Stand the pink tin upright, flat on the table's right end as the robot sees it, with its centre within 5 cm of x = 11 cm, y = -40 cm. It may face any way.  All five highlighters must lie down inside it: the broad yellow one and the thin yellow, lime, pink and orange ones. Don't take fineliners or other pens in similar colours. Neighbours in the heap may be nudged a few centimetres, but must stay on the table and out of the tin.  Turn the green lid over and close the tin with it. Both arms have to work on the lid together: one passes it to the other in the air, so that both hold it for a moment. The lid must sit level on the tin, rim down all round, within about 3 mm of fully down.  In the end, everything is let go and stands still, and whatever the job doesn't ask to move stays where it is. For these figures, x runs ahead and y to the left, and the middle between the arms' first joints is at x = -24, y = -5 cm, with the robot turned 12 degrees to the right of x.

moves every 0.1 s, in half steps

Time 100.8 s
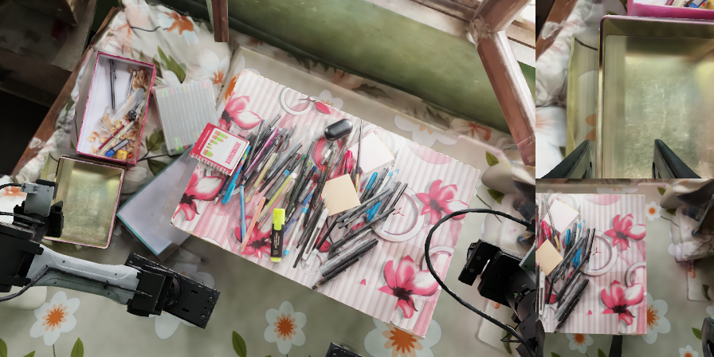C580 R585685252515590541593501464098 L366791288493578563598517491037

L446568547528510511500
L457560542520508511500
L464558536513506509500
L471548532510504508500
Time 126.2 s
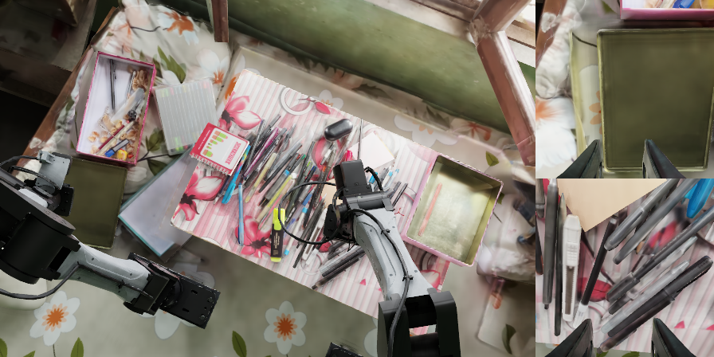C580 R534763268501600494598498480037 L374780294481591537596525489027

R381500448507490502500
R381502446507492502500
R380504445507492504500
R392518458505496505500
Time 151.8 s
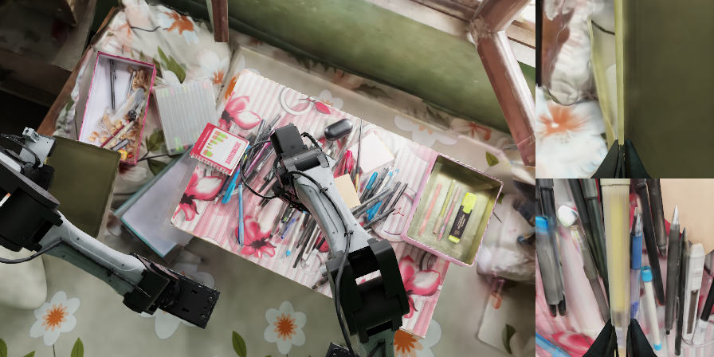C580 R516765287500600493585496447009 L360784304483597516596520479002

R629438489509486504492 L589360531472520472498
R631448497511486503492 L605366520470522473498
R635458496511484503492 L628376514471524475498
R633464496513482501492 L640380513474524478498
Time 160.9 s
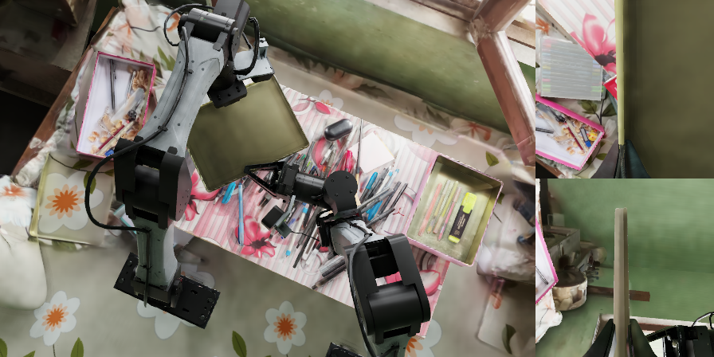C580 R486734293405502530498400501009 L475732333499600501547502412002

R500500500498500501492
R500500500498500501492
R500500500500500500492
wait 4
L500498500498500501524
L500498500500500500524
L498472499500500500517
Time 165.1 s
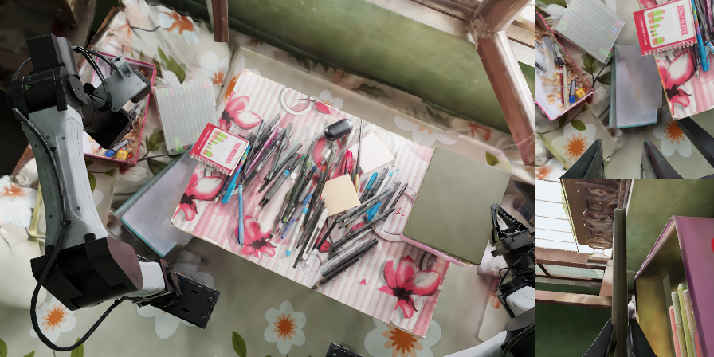C580 R622759282468512594512599491009 L432713312516597519578500437024

R511498495
R511498495
R511498493
R509498496
R505498497
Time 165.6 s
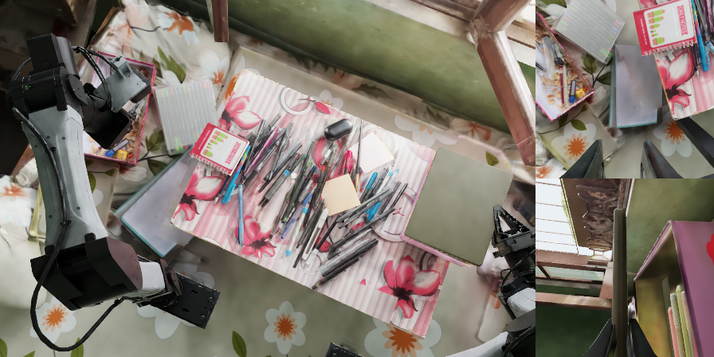C580 R623759281469512594512599491009 L432713312516597519578500437024

hold
hold
hold
R498518499
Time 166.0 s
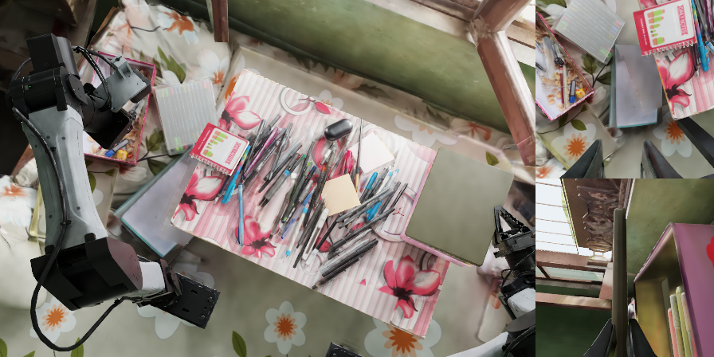C580 R624759281470512595513599491009 L432713312516597519578500437024

R493536498
R493534498
R494522500
R497502497
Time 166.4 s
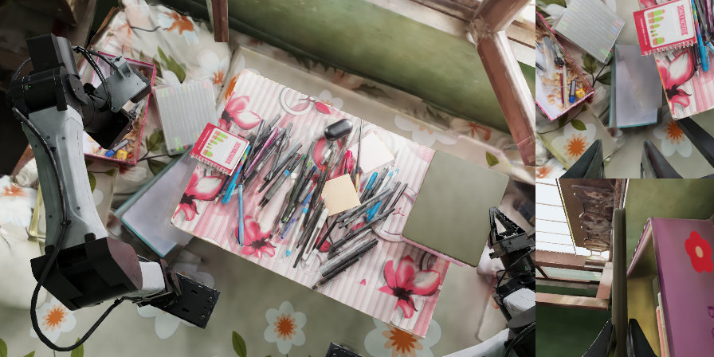C580 R623763281470512595512599491009 L432713312516597519578500437025

R494500493
R495502489501500498492
R495504487
R497508488505500497492
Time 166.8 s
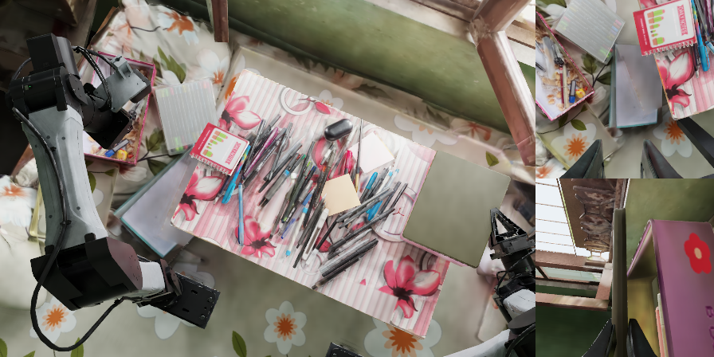C580 R623763280471512595514599492009 L432713312516597519578500437025

R499510490506498498492
R501512489
R504510491
R504508493
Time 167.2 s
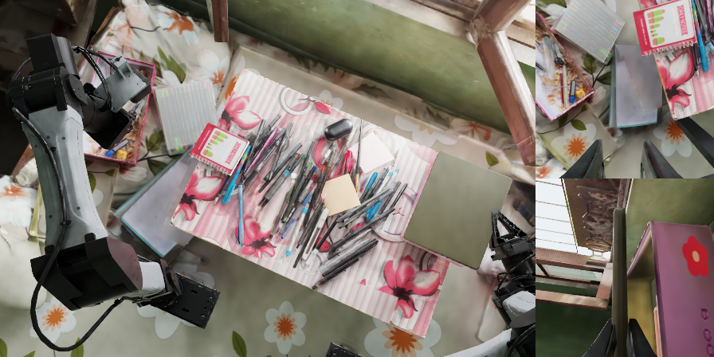C580 R624763279470510595515599494009 L432713312516597519578500437025

R500506494
R498506494
R497506495
R497506495
R497506495
R497506495
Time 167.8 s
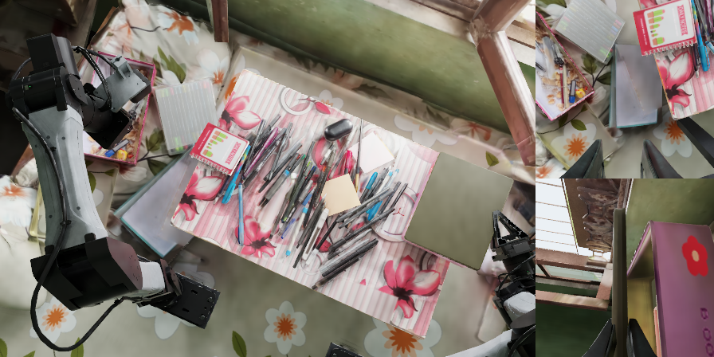C580 R625763279471510595515599494009 L432713312516597519578500437025

R497506497
R496506499
R496504499
R496504499
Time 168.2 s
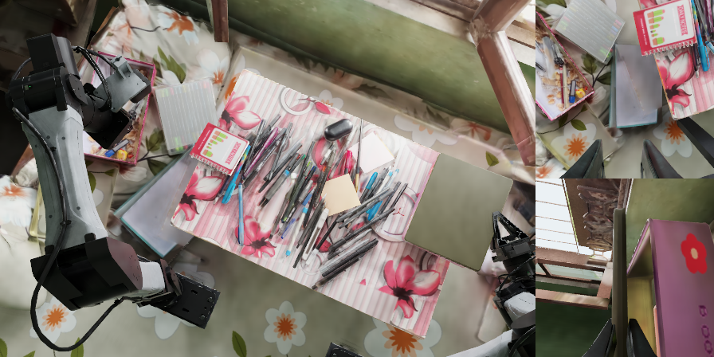C580 R625764278470509595514599495009 L432713312516597519578500437025

R496504499
R498504501
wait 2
R500500500500500500514
R500498500500500500512
R511498495500504500510
R522494490500508500500
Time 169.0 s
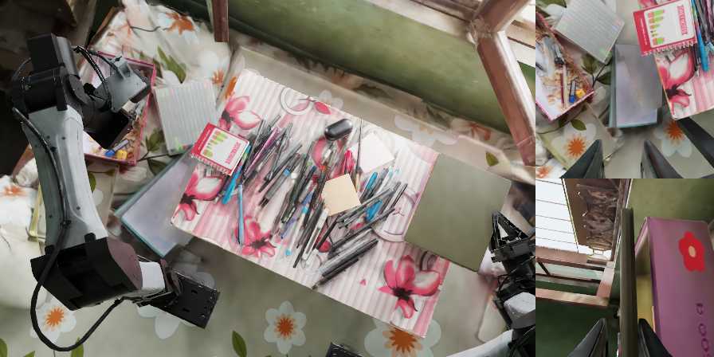C580 R624764278470509595514599495020 L432713312516597519578500437025

R532494488500512500500
R542492485500514500500
R541484483499518498500
R541474483498520494500
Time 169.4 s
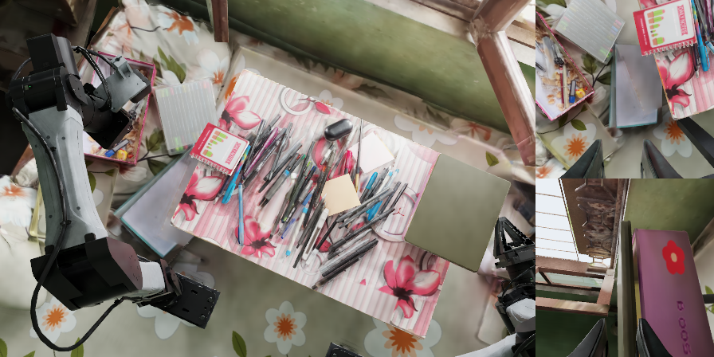C580 R629765275475510596512599493020 L432713312516597519578500437025

R534450472495528489500
R528426464492534486500
R529408468494534479500
R535406476495532474500
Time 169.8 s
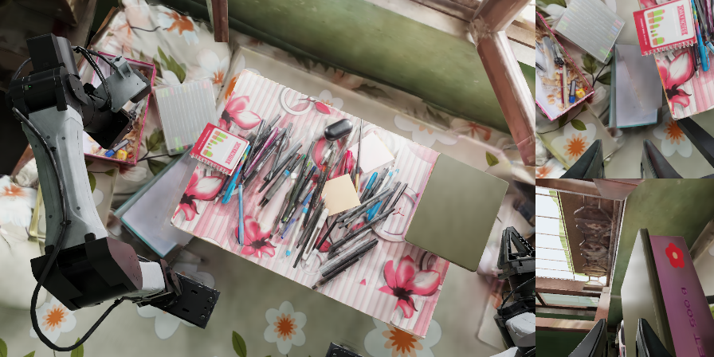C580 R630759269489515598513598487020 L432713312516597519578500437025

R530438488497522480500
R521462494499514488500
R518476499500510492500
R514476498500508492500
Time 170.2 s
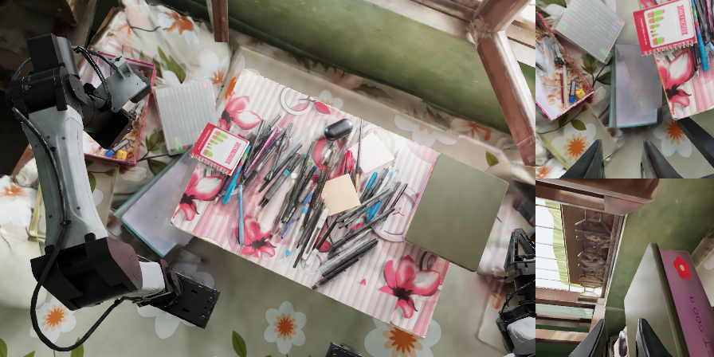C580 R632755267495517598517597484020 L432713312516597519578500437025

R512476499500506494500
R513474501502506493500
R513474501502504493500
R509478502502502493500
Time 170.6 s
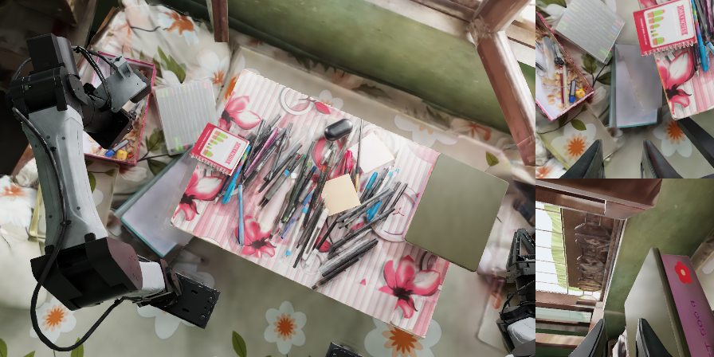C580 R632754267497517598518597484020 L432713312516597519578500437025

R504484501
R502492499
hold
hold
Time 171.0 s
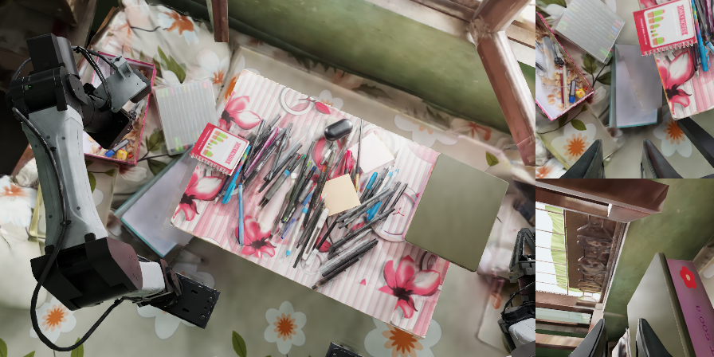C580 R633752267498516599520597484020 L432713312516597519578500437025

hold
hold
hold
hold
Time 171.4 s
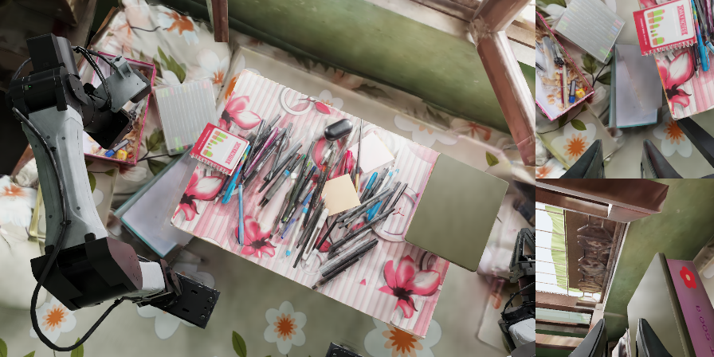C580 R633752267498516599520597484020 L432713312516597519578499437025

hold
hold
hold
hold
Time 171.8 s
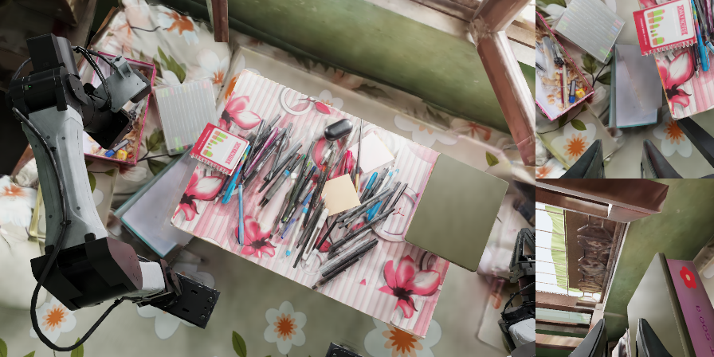C580 R633752267498516599520597484020 L432713312516597519578499437025

hold
hold
hold
hold
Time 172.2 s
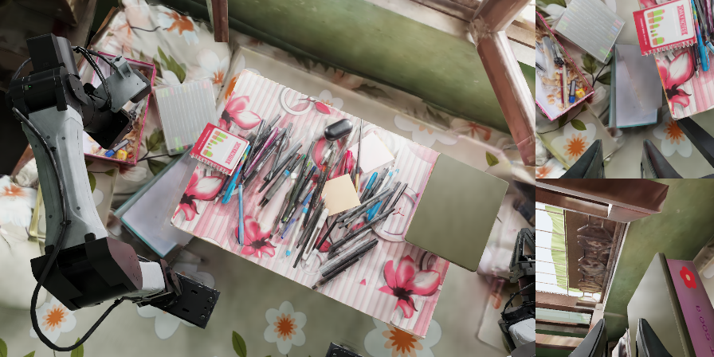C580 R633752267498516599520597484020 L432713312516597519578499437025

done
